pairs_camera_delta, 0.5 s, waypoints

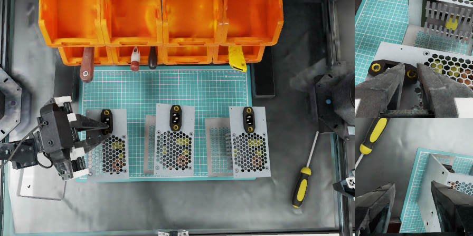R 310 118 568, -36 30 88, -88 20 -43, 40. L -150 28 638, 74 -14 66, 27 96 -10, 13. Camera 806, 2 -16 -99

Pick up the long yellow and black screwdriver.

R: position x=+0 y=+0 z=+0 rotation rx=+0.0 ry=+0.0 rz=+0.1 grip=+1 | L: position x=-16 y=+3 z=-18 rotation rx=+0.1 ry=+0.1 rz=+0.1 grip=-1
